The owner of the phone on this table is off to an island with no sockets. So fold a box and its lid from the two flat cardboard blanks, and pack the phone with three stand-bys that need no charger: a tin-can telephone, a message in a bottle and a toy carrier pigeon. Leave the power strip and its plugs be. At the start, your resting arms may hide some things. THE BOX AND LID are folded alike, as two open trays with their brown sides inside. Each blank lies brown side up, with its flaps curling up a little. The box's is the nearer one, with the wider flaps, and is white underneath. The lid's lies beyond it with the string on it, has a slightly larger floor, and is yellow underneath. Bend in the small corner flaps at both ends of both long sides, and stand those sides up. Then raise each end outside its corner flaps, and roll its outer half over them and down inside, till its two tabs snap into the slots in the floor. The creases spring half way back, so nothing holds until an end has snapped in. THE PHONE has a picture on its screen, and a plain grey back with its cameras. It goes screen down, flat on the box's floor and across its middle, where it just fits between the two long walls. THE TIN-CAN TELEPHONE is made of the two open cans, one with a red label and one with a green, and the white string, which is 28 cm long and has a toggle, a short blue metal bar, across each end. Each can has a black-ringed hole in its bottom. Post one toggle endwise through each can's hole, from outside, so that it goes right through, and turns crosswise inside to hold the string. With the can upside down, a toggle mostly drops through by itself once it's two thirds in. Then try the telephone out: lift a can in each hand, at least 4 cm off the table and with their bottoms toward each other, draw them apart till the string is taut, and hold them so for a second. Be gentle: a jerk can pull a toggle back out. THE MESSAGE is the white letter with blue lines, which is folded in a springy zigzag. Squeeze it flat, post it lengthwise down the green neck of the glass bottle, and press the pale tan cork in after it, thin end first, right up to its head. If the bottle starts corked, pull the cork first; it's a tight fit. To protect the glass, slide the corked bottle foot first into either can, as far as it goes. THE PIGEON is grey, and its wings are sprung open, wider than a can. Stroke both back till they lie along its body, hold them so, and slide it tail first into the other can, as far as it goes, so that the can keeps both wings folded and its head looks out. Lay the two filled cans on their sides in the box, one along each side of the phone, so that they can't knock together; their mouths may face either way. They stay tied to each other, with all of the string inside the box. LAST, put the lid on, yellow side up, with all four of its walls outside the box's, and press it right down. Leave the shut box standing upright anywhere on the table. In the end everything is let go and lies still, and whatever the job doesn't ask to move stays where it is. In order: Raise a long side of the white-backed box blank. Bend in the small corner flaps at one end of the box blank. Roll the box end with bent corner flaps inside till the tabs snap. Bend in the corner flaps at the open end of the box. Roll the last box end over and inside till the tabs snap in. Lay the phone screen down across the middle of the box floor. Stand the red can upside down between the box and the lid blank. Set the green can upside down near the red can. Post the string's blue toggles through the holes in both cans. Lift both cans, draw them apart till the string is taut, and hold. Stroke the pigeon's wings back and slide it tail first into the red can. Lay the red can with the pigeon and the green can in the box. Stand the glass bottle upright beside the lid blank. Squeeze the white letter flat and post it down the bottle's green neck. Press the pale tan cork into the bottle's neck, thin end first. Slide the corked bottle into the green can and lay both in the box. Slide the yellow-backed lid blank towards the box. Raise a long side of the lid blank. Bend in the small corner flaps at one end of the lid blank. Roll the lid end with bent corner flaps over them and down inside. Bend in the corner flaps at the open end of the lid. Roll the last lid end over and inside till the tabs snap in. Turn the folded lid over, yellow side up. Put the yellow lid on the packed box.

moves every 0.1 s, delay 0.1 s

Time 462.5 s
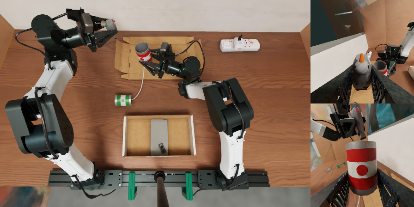C572 R487648350405483527526503596052 L472612354595492531532528410037

L536498498472504481490
L520502506480500488490
L513499505491498493490
L514499503496498496490
L516500501498499497490
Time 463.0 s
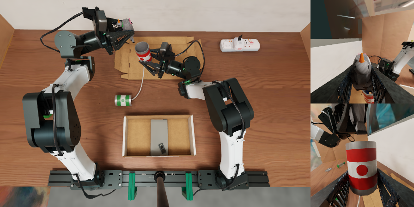C572 R487648350405483527526503596052 L482613353594486530530501405037

L515500499
L514500499
L514500499
L514499499
L511498499503499500490
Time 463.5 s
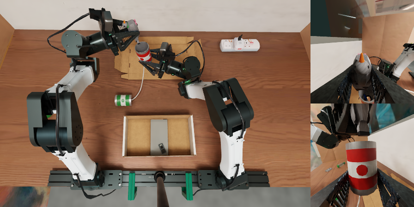C572 R487648350405483527526503596052 L486614354594485530530498405037

L508497499503499500490
L506496498503499500490
L506496498
L506496497
L506496497
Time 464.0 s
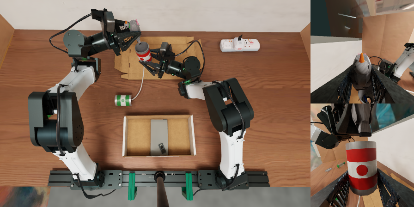C572 R487648350405483527526503596052 L487615354594485531531498405037

L506496497
L506495497
L506495497
L505495497
L504495497
L505495497
L504495497
L504495497
L504495497
L504495497
L504495497
L504495497
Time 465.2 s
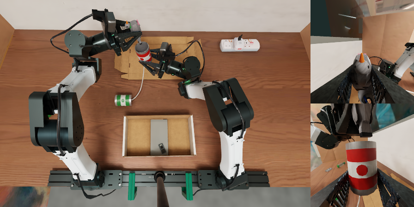C572 R487648350405483527526503596052 L488615354594485531531499405037

L502495497
L501494498
L500494498
L500494498
L500494497
L500494497
L501494498
L501496497497500500490
L502499496493500500490
L503499495493500500490
